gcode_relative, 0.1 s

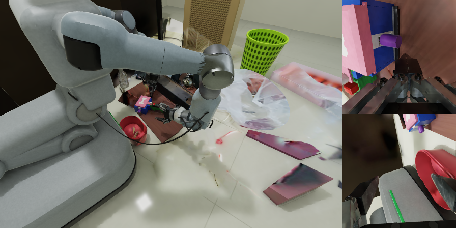R 248 -84 189, -32 89 -33, -4 -36 -93, 80. L 390 185 22, -42 -26 -87, 73 47 -50, 0. Camera -97 -660 893, 43 53 -74, 77 -63 0

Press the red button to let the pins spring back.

T1 G91 G1 X0.0 Y0.0 Z0.0 A0.0 B0.0 C0.0 S79.9
T2 G91 G1 X-1.3 Y-0.6 Z-2.7
